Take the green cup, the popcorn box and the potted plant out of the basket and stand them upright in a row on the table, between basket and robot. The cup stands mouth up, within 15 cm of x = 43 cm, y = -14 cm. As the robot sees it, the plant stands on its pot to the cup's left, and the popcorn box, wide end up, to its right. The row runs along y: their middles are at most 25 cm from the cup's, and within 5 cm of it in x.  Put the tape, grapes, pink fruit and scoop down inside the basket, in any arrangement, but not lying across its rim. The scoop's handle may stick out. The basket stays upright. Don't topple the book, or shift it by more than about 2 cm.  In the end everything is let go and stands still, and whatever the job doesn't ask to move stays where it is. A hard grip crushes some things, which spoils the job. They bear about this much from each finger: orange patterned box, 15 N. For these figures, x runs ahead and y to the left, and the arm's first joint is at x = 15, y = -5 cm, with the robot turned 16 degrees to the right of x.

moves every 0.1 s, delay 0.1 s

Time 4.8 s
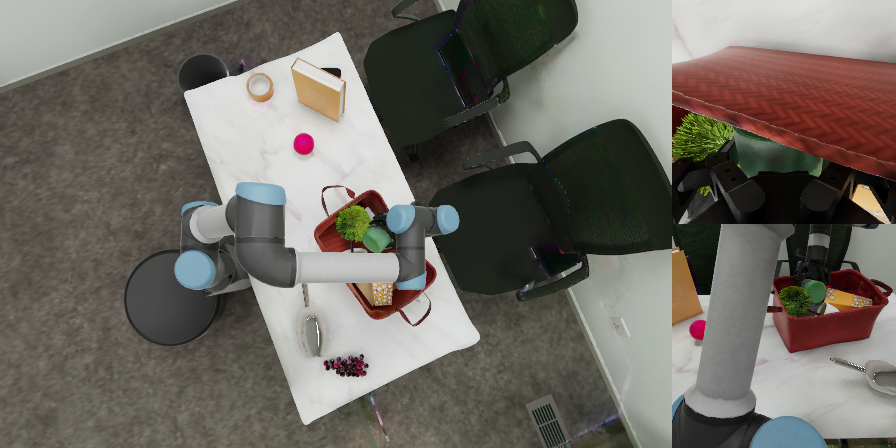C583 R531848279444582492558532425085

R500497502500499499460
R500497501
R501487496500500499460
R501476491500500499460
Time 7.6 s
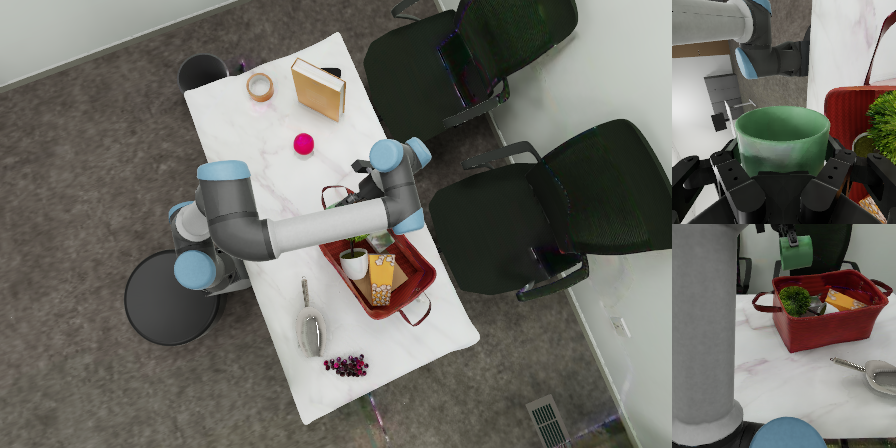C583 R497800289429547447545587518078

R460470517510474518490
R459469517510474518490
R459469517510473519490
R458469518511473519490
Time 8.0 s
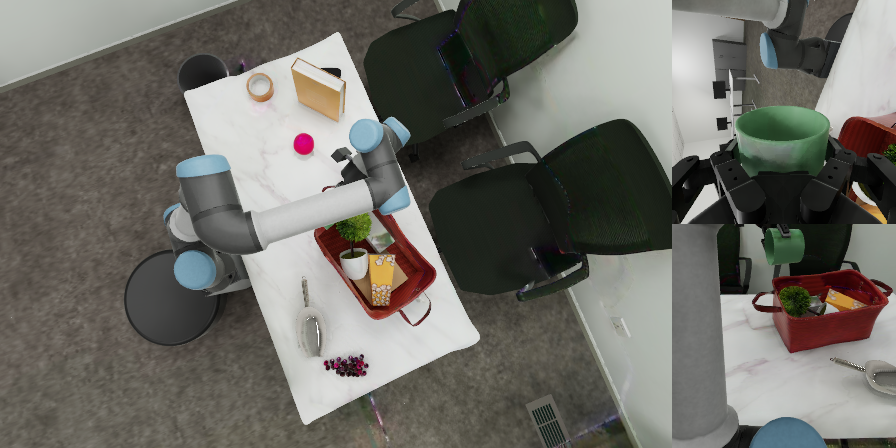C583 R486792294437542435523590536078

R458469518511473519490
R458469518511473519490
R457469518511473519490
R457469519510473519490
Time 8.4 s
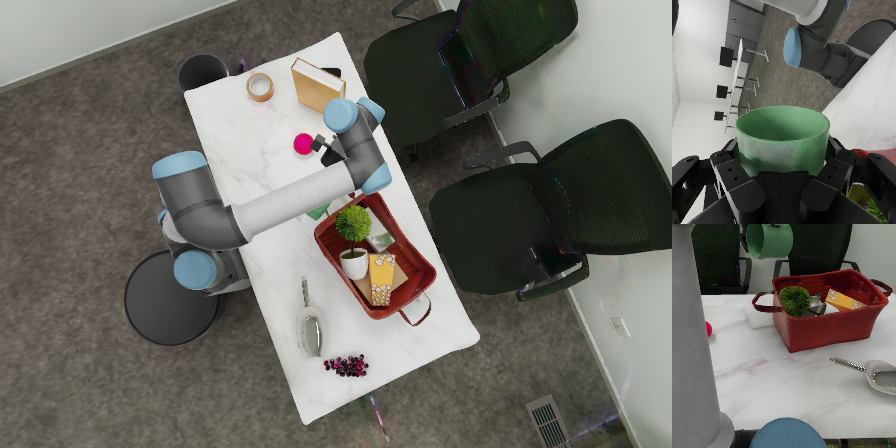C583 R477784298446540426500588547078

R467477514508480514490
R478484509505486510490
R487491505503492506490
R494495502501496503490
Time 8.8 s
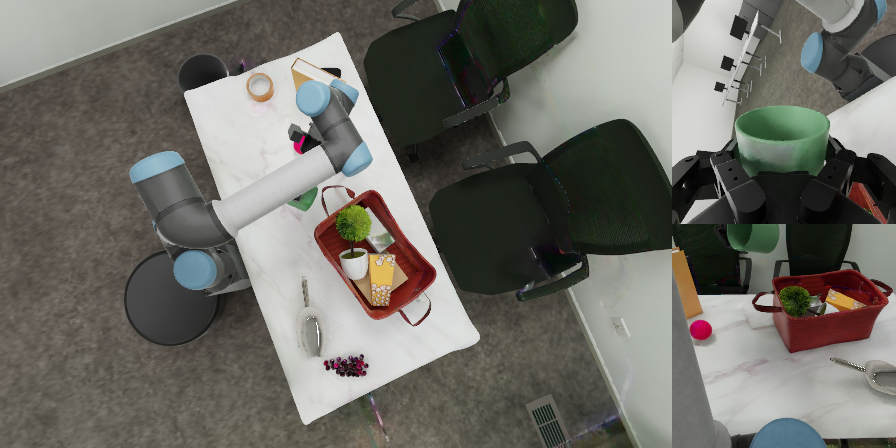C583 R469779302455539420483584551078

R497497501
R498498500
hold
hold
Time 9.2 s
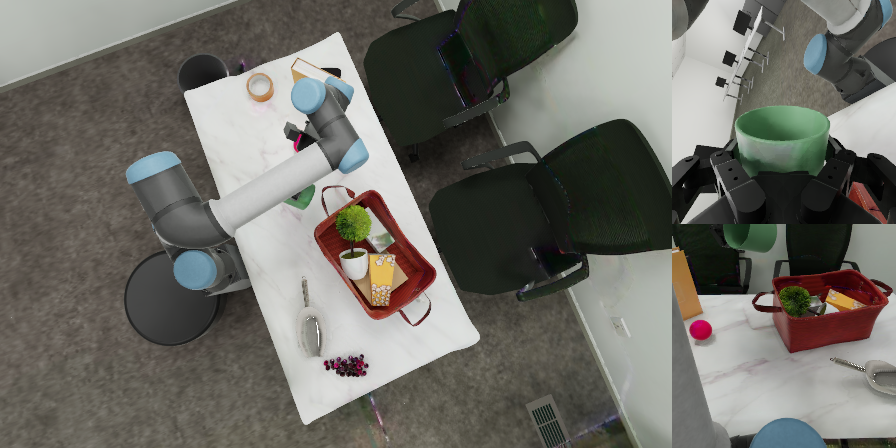C583 R468778302455539419481584551078

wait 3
R501505501501499501490
R502518505501496505490
R503537510502490511490
R503560516502483518490
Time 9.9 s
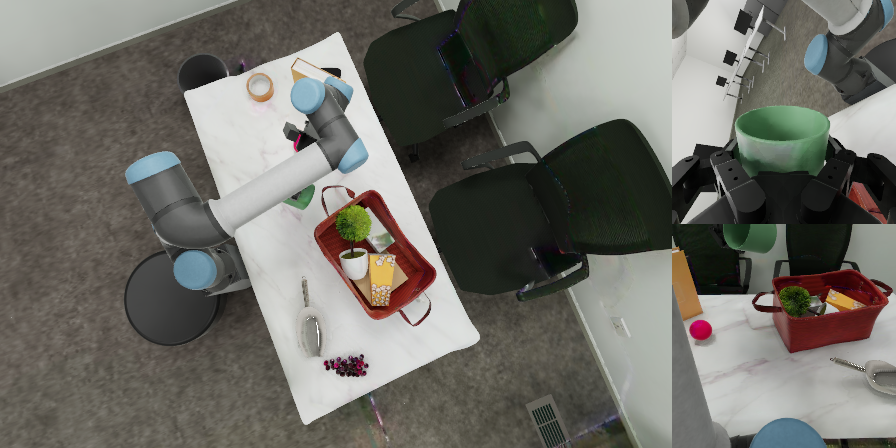C583 R468780302456539419478583551078

R501584521503477526490
R495605523502471533490
R487622522502467540490
R487598517501474532490
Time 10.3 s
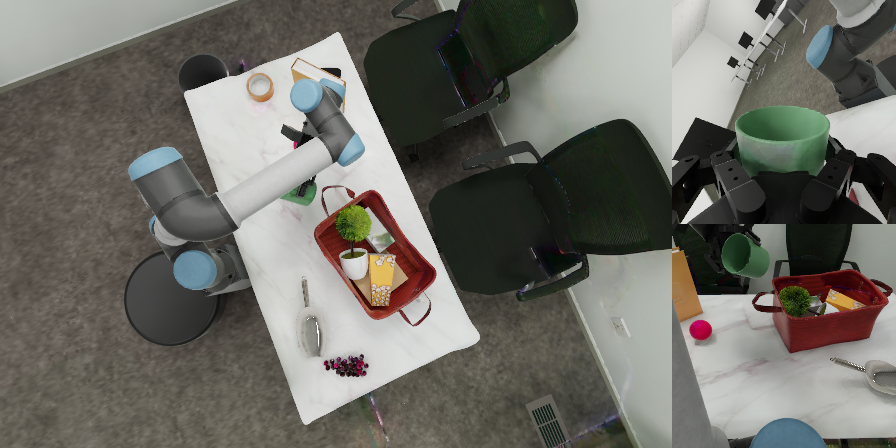C583 R468801307465532412450573546078

R478604512499472535490
R469608506498471538490
R460616499496469543490
R466593497496475535490
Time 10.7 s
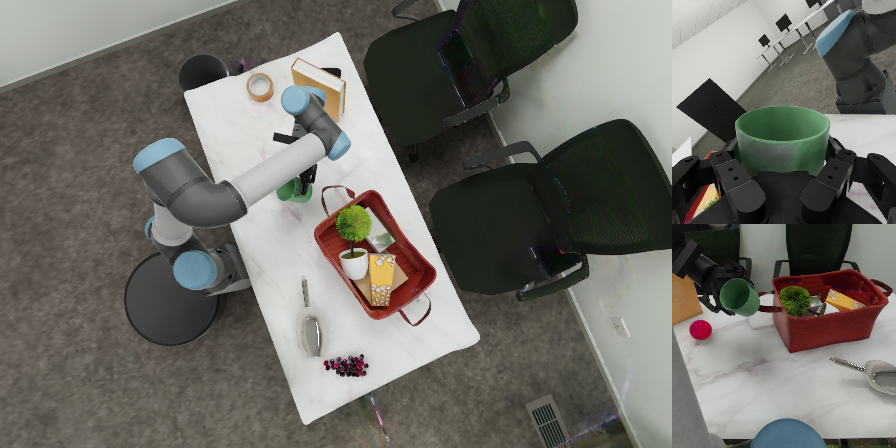C583 R463826310479523405421553530078

R460591490495475536490
R457586484493476536490
R454583478492476537490
R454576475491477536490
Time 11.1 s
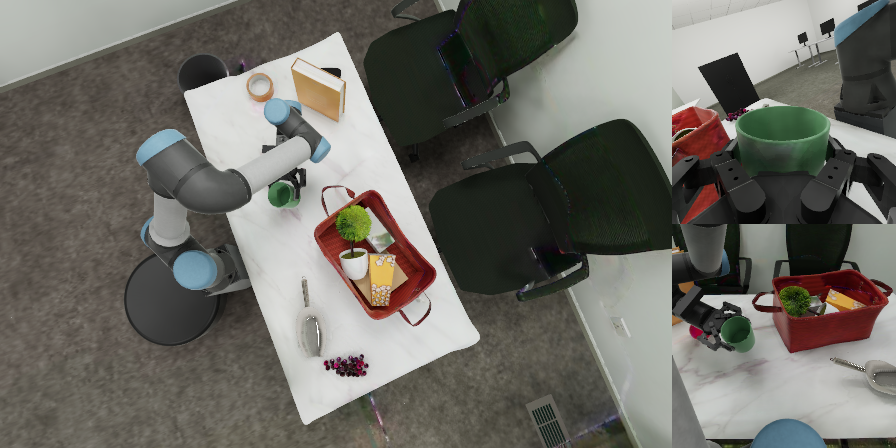C583 R453848308494515401404527510078

R459563475492480531490
R468546479493485524490
R479530485495491515490
R488517491497495509490
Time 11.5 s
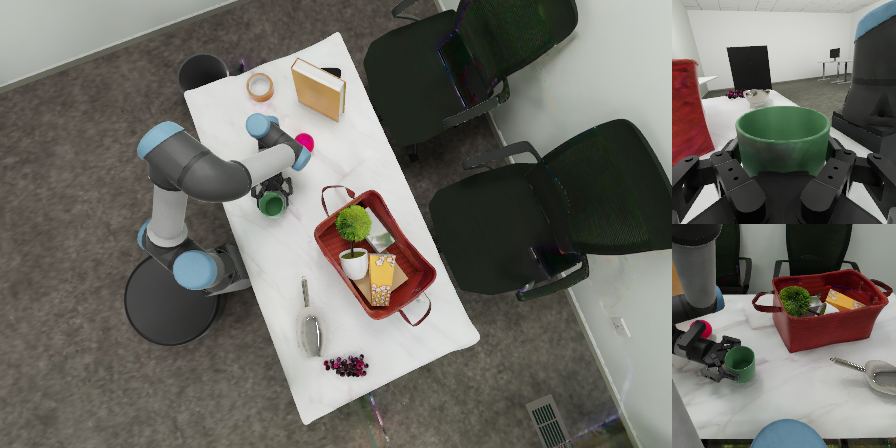C583 R444862303507510401400503494078

R494510495499497504490
R497506498
R499504499
R499503499
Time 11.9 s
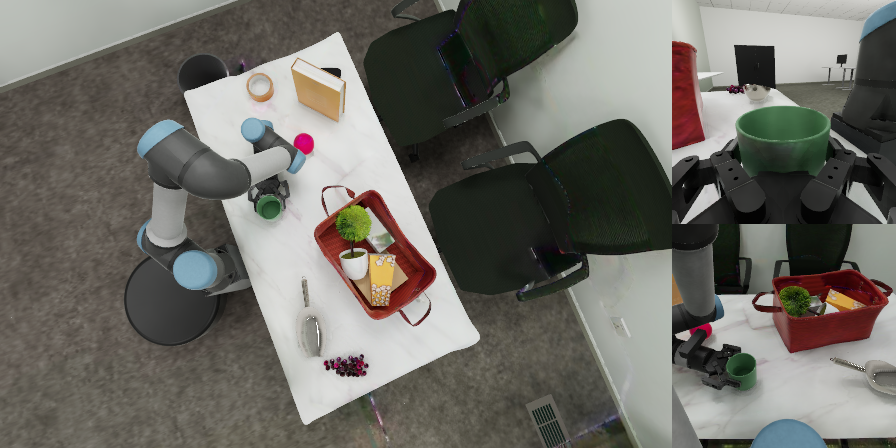C583 R442864302509509401400499491078

R500502500
hold
hold
hold
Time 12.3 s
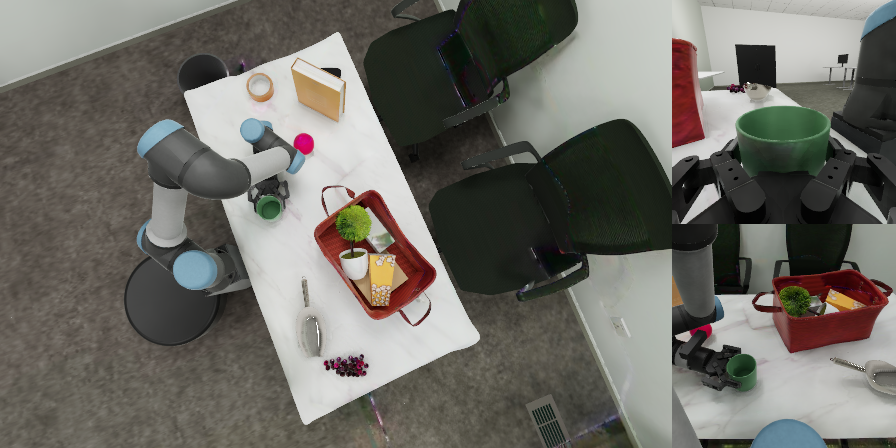C583 R442865301509509401400499491078

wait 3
R500500500
R500501500
hold
R500502500
R500503500
R500503500
R500503500
R500503500
R500503500
R500503500
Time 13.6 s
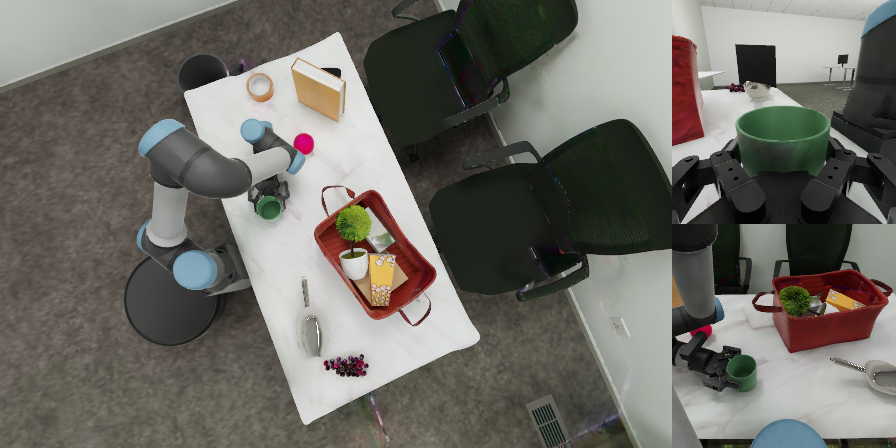C583 R442865301509509401400499491078

R500503500
R500503500
R500500500
hold
R500499500
R500498500
R500497500
R501496501
R501495501
R501496501
R501496501
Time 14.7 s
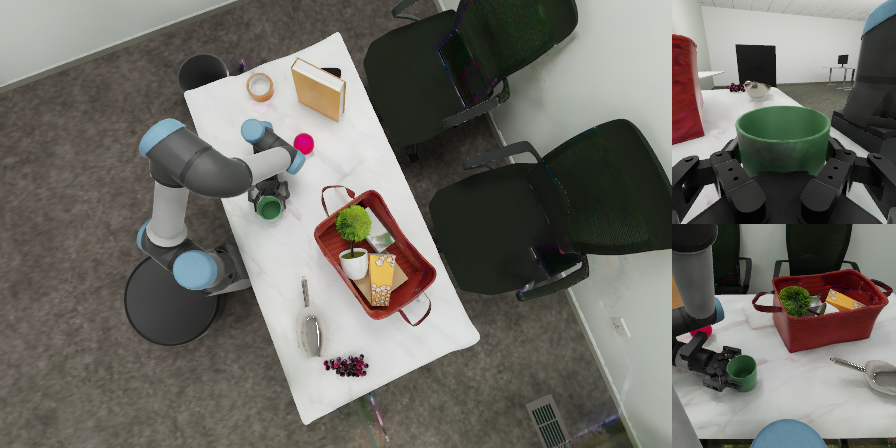C583 R442865302509509401400499491078

R500497501
R500497501
R500498500
hold
R500500500
hold
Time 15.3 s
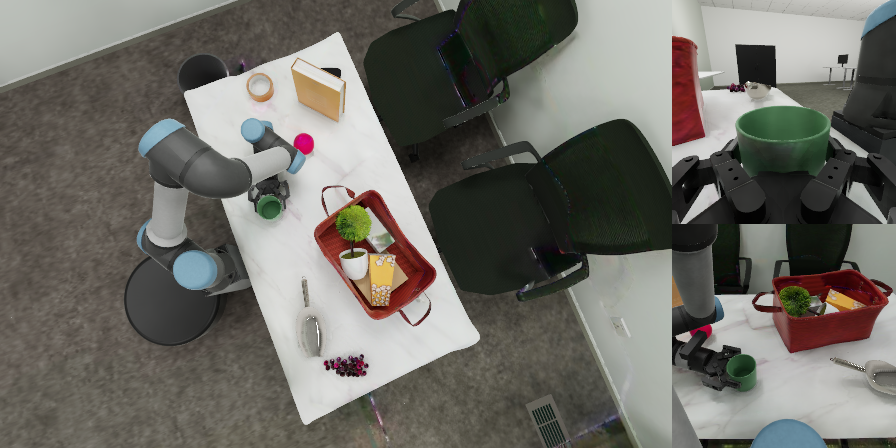C583 R442865302509509401400499491078

R500502500
R500503500
R500503500
R500504500
R500505500
R500505500
R500505500
R500505500
R500505500
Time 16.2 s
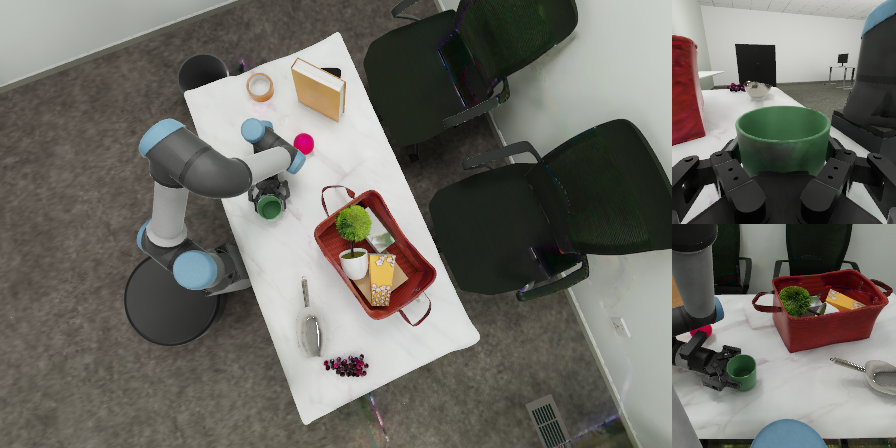C583 R442866302509509401400499491078

R500500500
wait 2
R500498500
R500497500
R500496501
R500496501
R500497501
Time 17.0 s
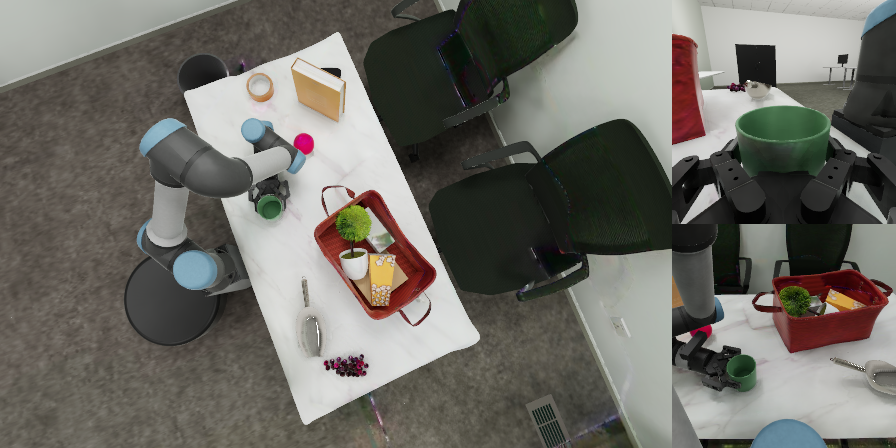C583 R442866302509509401400499491078

R500497501
R500498500
R500498500
hold
hold
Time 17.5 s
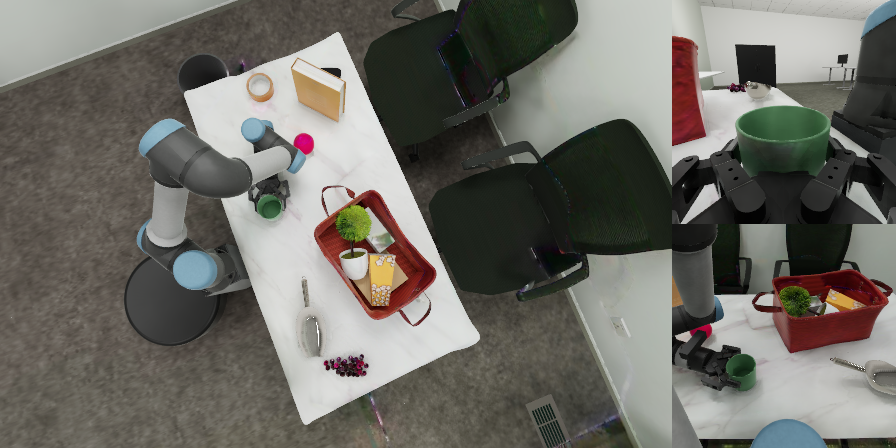C583 R443865302509509401400499491078

hold
hold
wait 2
R500500500500500500514
R500500500500500500507
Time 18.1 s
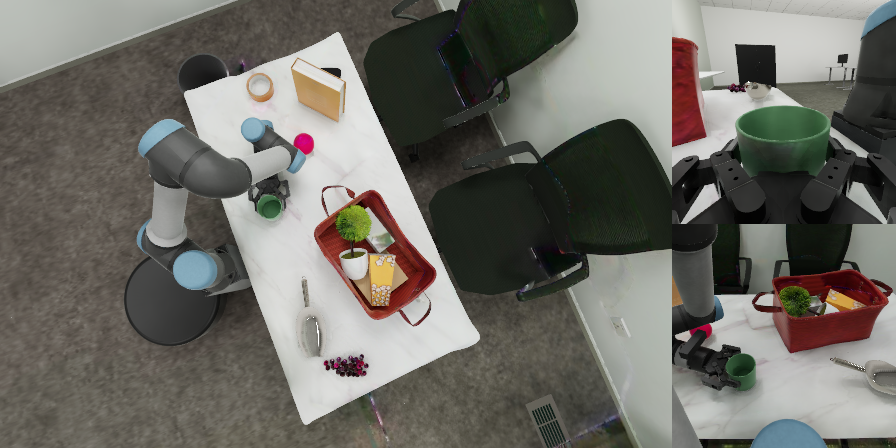C583 R443865302509509401400499491078

R500500500500500500507
R500500500500500500507
R499494509500500500507
R498488519
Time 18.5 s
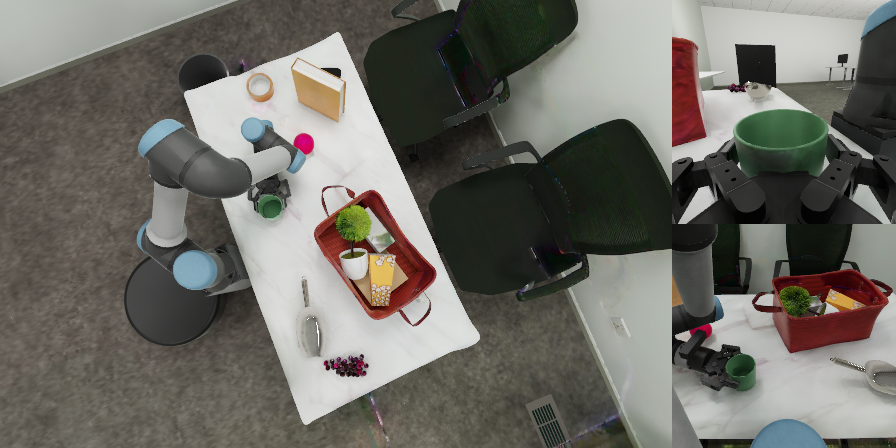C583 R442865302509509401400499491085

R497476534
R495465547500501499500
R498455538502507494500
R500449526503513489500
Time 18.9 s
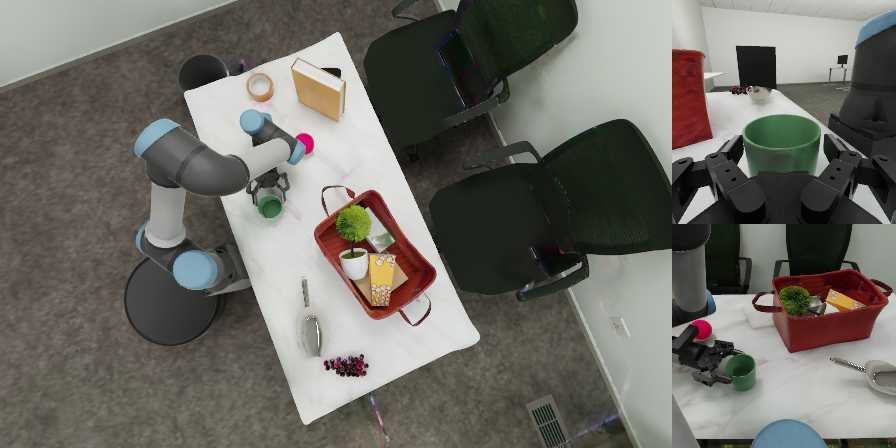C583 R442859310508509401400500491085

R504450511504519484500
R507453501504522481500
R509459495505524480500
R511463492505525479500
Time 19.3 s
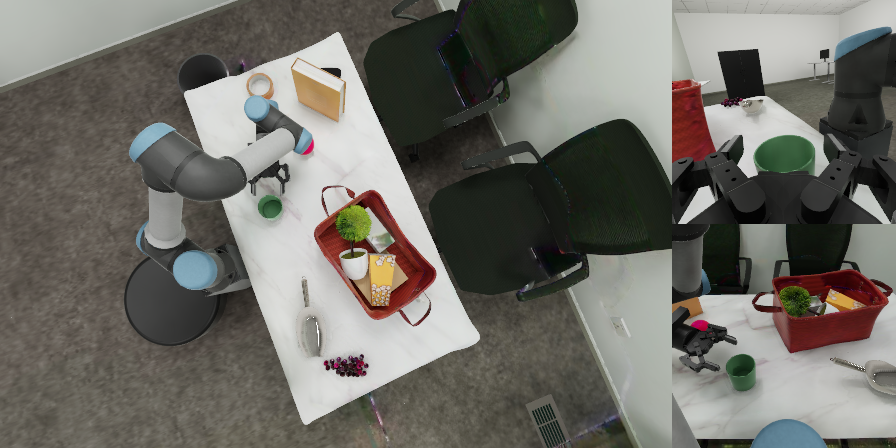C583 R443847313495512401401513507085

R512467490505526479460
R513469489505526479460
R514471489505526479460
R515473488505526479490
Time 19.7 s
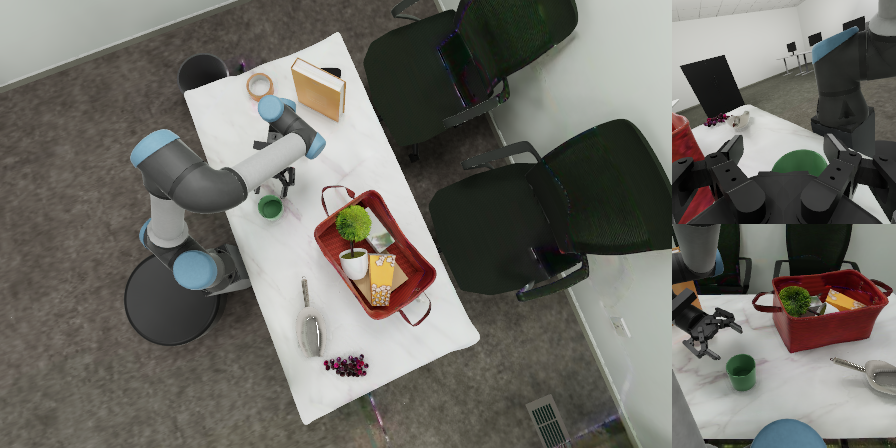C583 R445839310477518404408529528074

R515474488505526479462
R516475487505526479478
R516476487505526479491
R517476487505526479491
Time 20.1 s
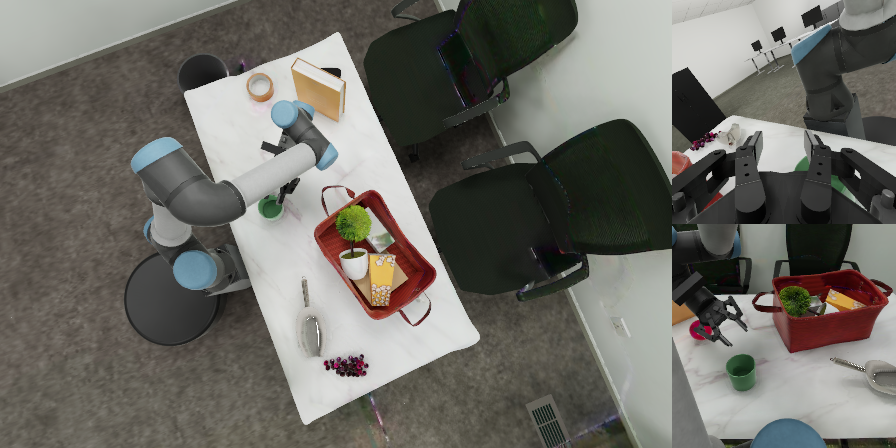C583 R449833307461527412423542547039

R518477487505526478500
R518478487505526478500
R519479486505526478500
R519479486505526478500
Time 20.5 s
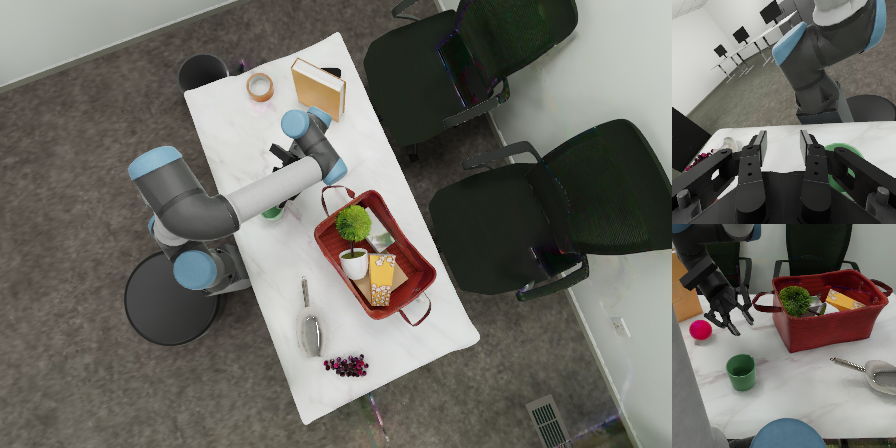C583 R452828304449538423443552564036

R519480486505526478500
R520480486505526478500
R520480486505526478500
R521480485505526479500
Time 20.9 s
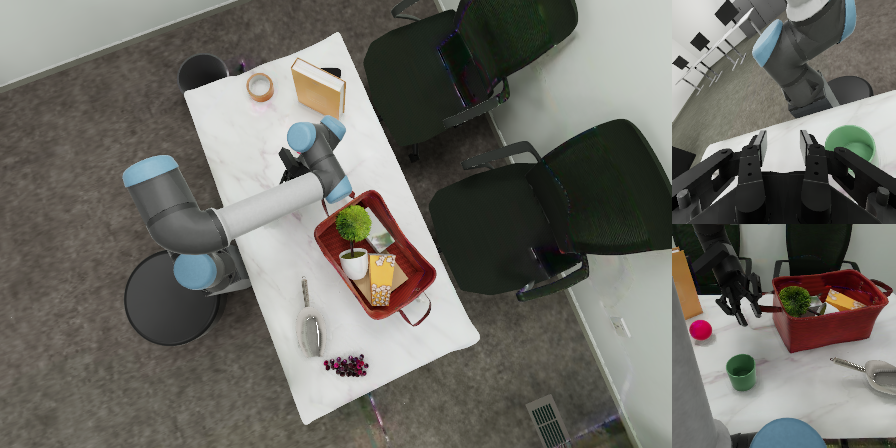C583 R457823300442551436468558575036

R522481485505526479500
R522481485505526479500
R522481485505526478500
R523481485505526478500
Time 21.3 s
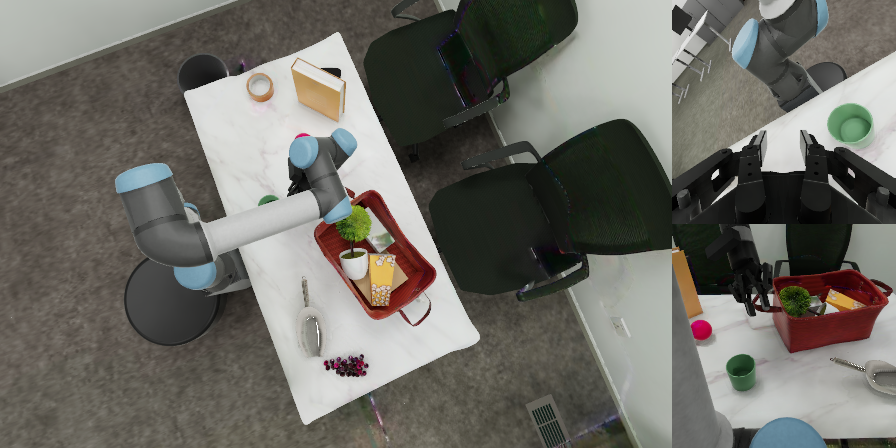C583 R461818297440563451495558581036

R523481484505526478500
R523482484506526478500
R523482483506526478500
R523483483505526479500
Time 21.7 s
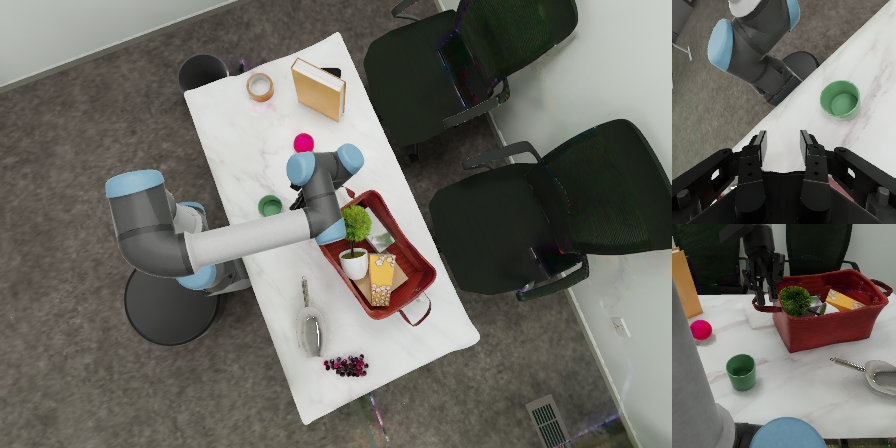C583 R466814293444576467523553582036

R523483483505526479500
R523483483505526479500
R518487487504520484500
R513491490503514489500
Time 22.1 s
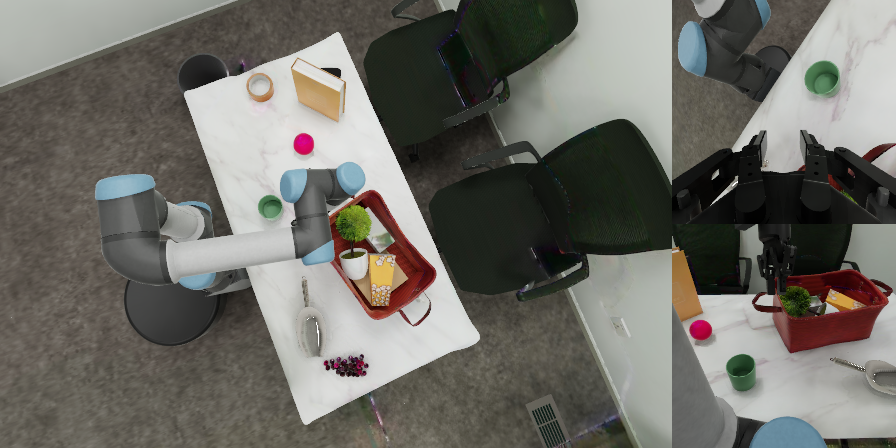C583 R472810289452586481548544576036

R508495494502508493500
R504498497501504497500
R502499498
hold
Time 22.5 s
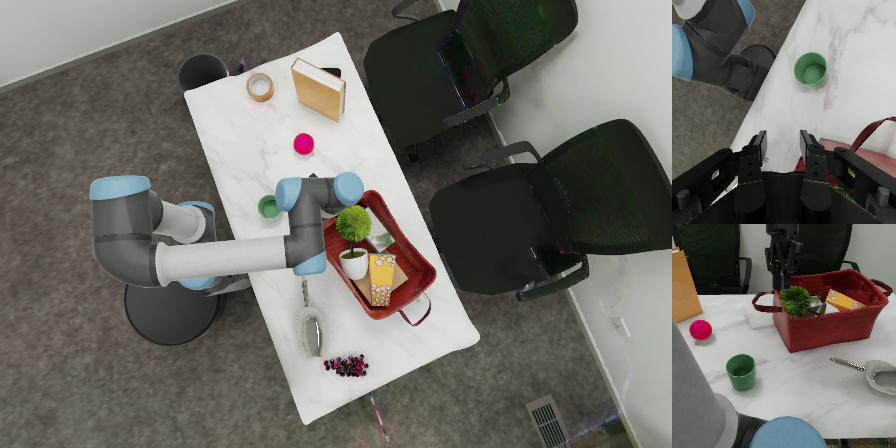C583 R473808288456588485555540573036

hold
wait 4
R505504500500503498500
R517513497501510494500
R535525491502520489500
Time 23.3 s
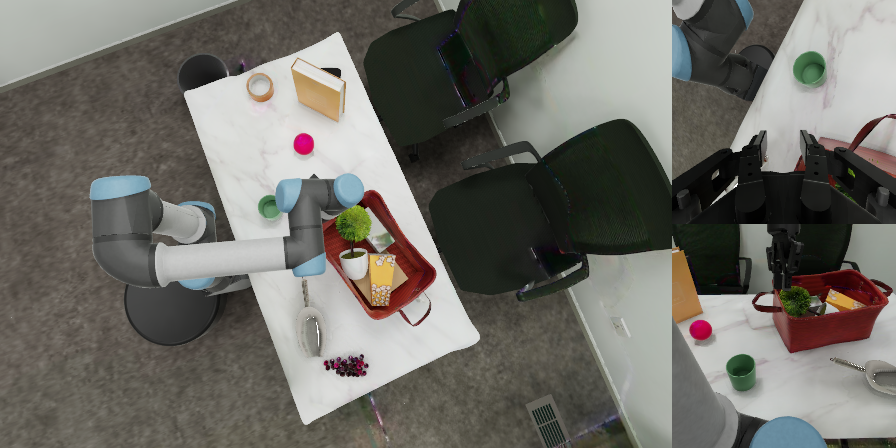C583 R474809288457589486557539572036

R555538484504532483500
R572547475505542478500
R583552465507549475500
R586551457508552474500
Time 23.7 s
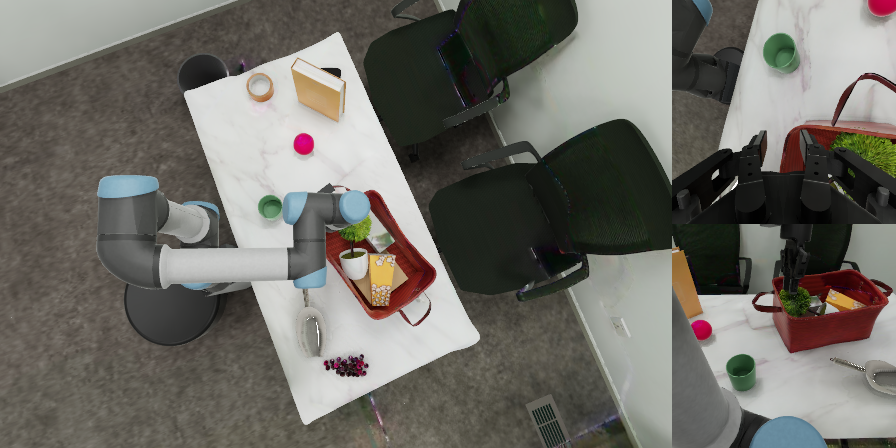C583 R485816284466594497576529558036

R581545452508550475500
R570537453508545478500
R552527461506534483500
R534517472504523489500
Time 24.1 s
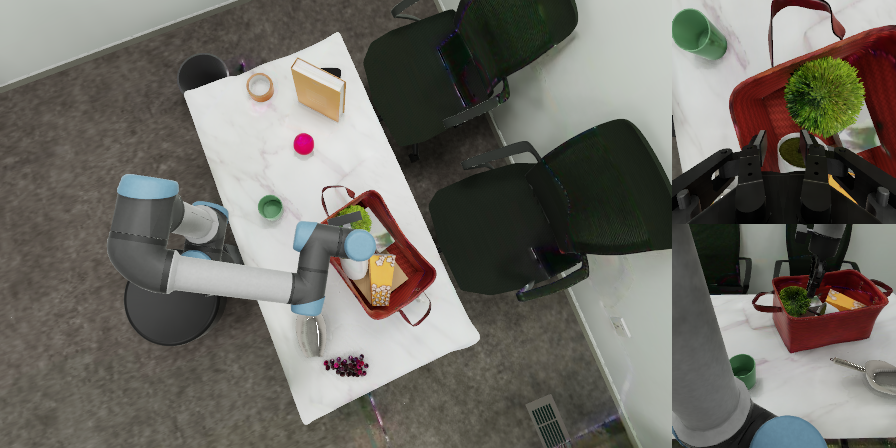C583 R505827274489599513597508522036

R519510483502513494500
R510506491501507497500
R504504496501503499500
R502503498
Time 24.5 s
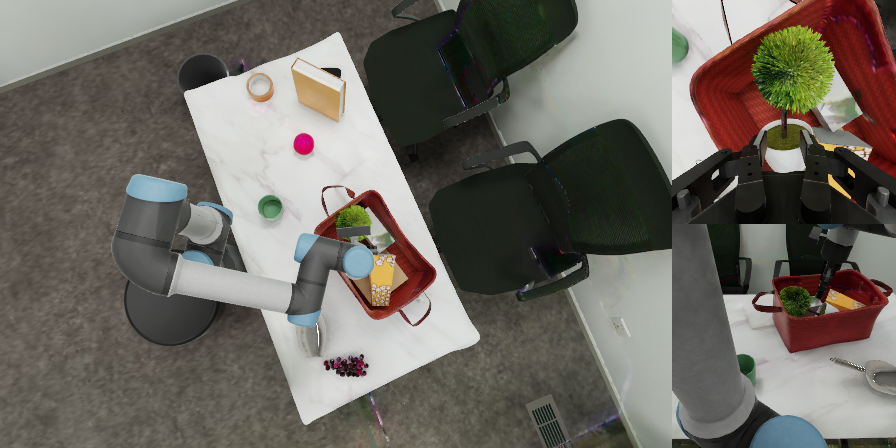C583 R511830268499599516600500507036

R501502499
hold
hold
hold
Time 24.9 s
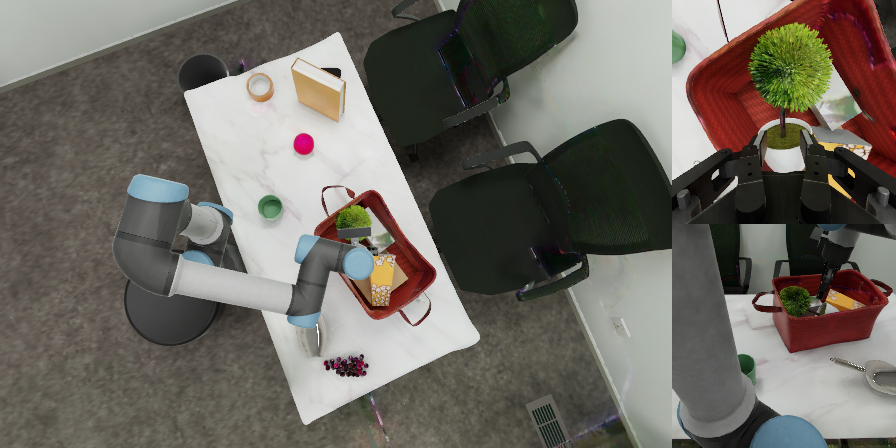C583 R511831268499599517600500507036

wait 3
R500505502
R500511503499501500500
R499517504
R499521505
R499523505
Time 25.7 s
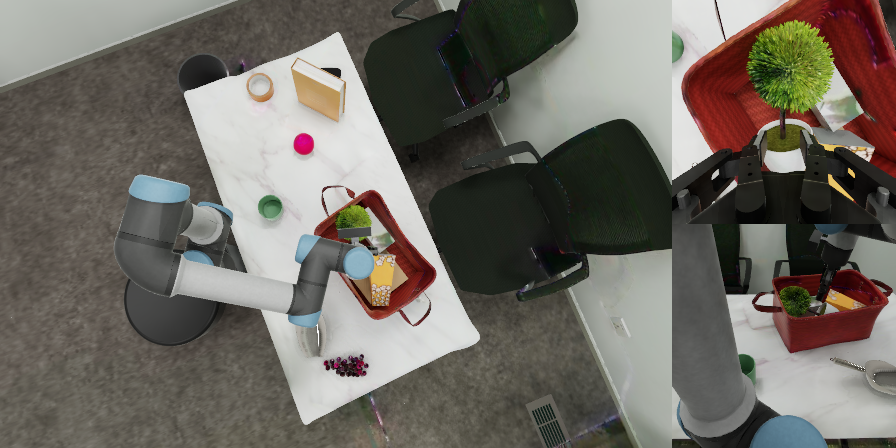C583 R511833268499599516600500506036

R499524506499502500500
R499521505
R499521505
R499522505
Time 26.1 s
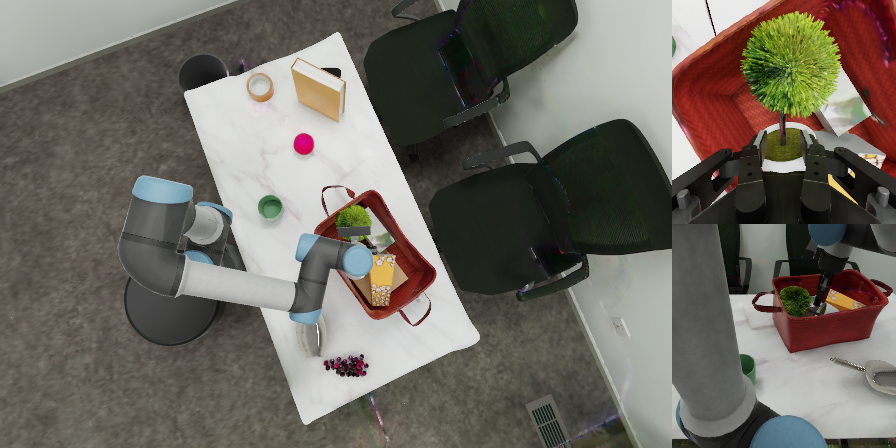C583 R511839269499599516600500505036

R499523505
R499524505
R499524505
R500525505
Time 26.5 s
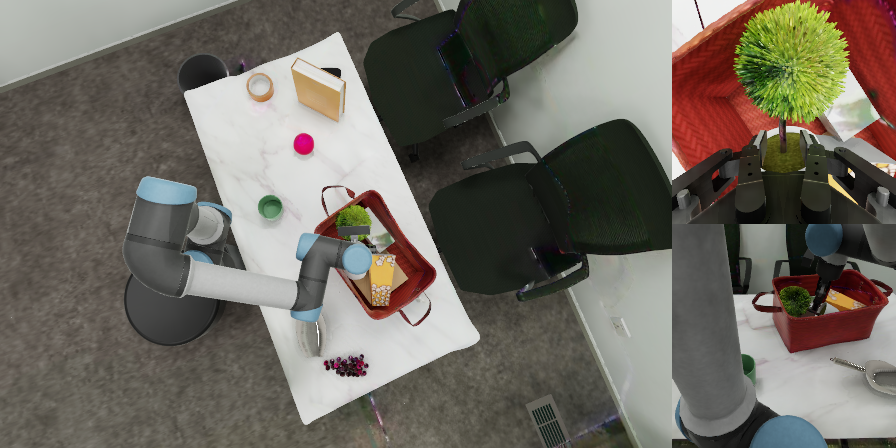C583 R511844270499599516600500504036

R500523504
R500521504
R499518504
R499515503
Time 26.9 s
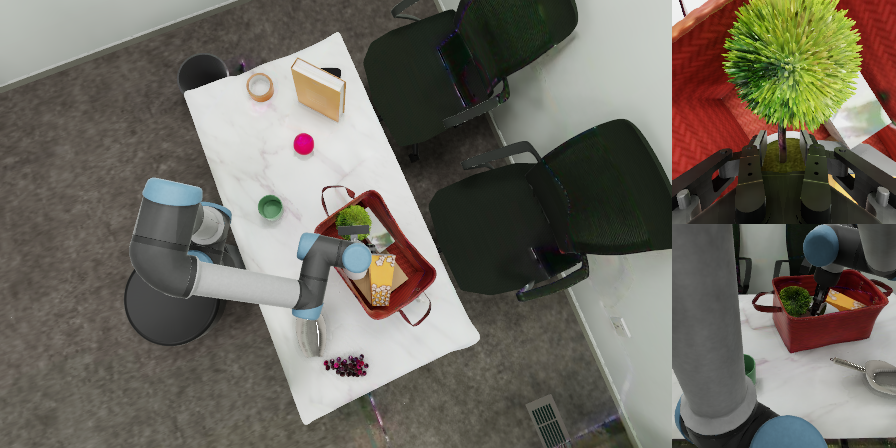C583 R511850271499599515600500504036

R499512503
R499508502500500500464
R499505502500500500464
R500503501500500500464
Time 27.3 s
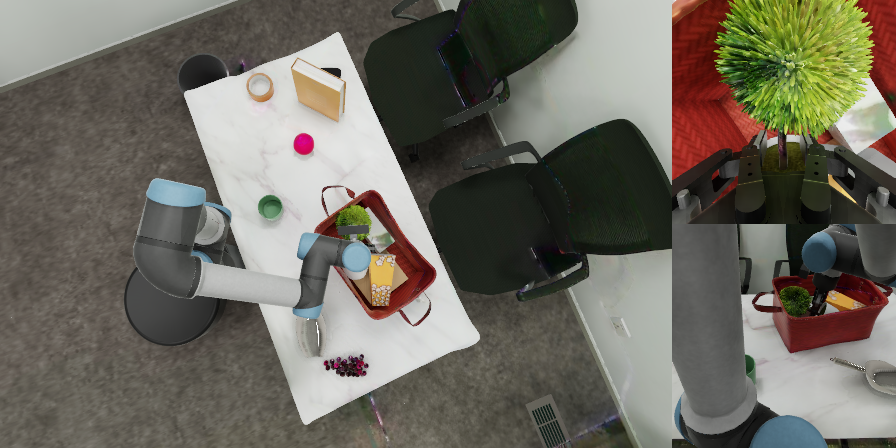C583 R511852271499599515600500504036

R500501501
R500501501500500500474
R500500501500500500490
R500489500500500500492
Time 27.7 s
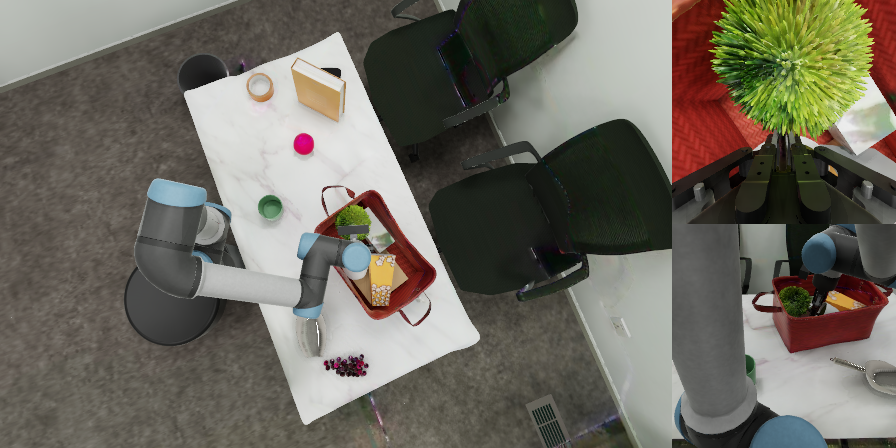C583 R511853271499599515600500504008

R500479499500500500493
R500458496500500500493
R501440494
R499427495501498501493
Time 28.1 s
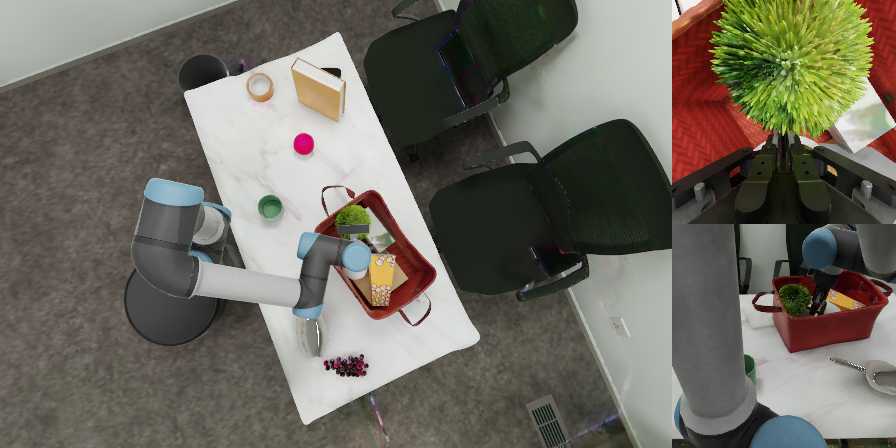C583 R511847271499599516600501504007

R497419497502495502494
R488422509504489506494
R479428520506484509494
R470434532508480512494
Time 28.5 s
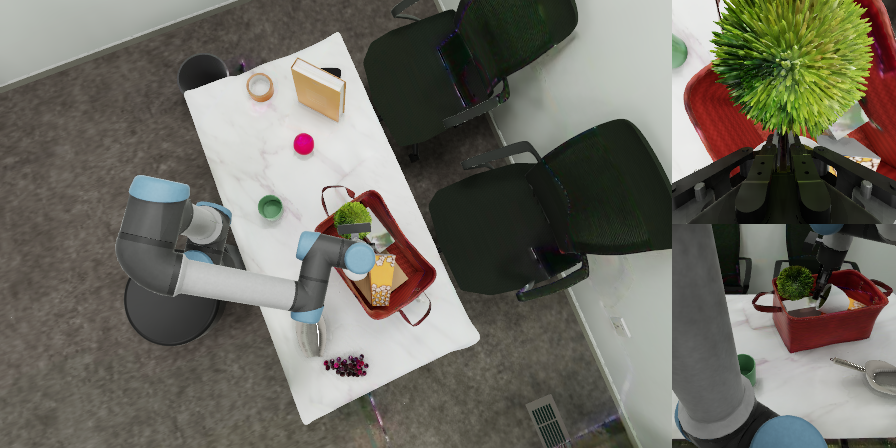C583 R510832272495598517600503509007

R464438541509477513494
R459440548510476514494
R455441552510475514494
R453442555510475514494
